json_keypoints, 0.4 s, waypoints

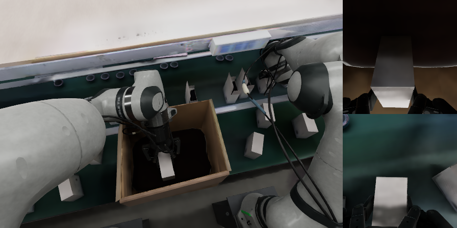R 633 -631 71, 41 -7 -91, -19 -98 -1, 57. L 248 40 196, -67 -2 -75, 1 -100 1, 56. Camera 127 42 852, 44 -9 -89, -21 -98 0
{"right": {"points": [583.7, -621.8, 179.5, 640.8, -592.7, 70.9, 625.8, -668.7, 70.3]}, "left": {"points": [327.6, 42.6, 285.0, 248.1, 2.5, 196.1, 247.1, 78.1, 195.1]}}

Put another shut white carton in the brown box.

{"right": {"points": [585.4, -623.7, 181.9, 640.1, -599.8, 72.3, 625.6, -667.0, 71.9]}, "left": {"points": [326.7, 46.7, 278.7, 249.8, 8.9, 186.6, 249.9, 84.6, 186.6]}}
